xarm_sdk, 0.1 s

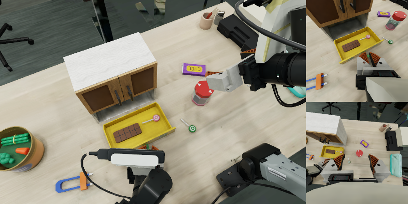R 239 -247 281, 70 6 -71, 9 -100 1, 108. L 197 6 33, 69 -42 -59, -53 -85 -1, 14. Camera 66 58 659, 41 -21 -89, -46 -89 0
right.set_servo_cartesian([239.4, -247.5, 281.3, 179.3, -44.4, 5.8])
right.set_gripper_position(850)
left.set_servo_cartesian([197.4, 6.0, 32.9, -179.5, -53.8, -32.1])
left.set_gripper_position(110)

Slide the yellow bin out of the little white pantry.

right.set_servo_cartesian([239.2, -247.5, 281.3, 179.3, -44.4, 5.8])
left.set_servo_cartesian([164.7, 22.7, 28.0, -178.9, -54.3, -30.5])
left.set_gripper_position(0)
